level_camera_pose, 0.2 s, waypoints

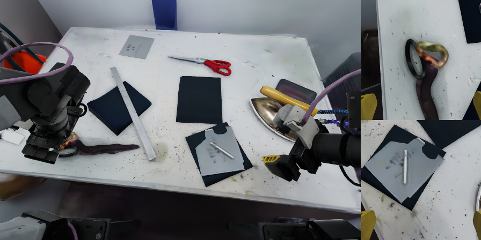R 227 403 154, -45 80 41, 61 -6 79, 94. L -337 424 188, -50 86 12, 18 -3 98, 94. Camera 555, -2 88 48, 100 2 0
R557601288455580541561494579094 L416606297450586512518497598094

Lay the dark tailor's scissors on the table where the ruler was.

L414603295448585509520502598094
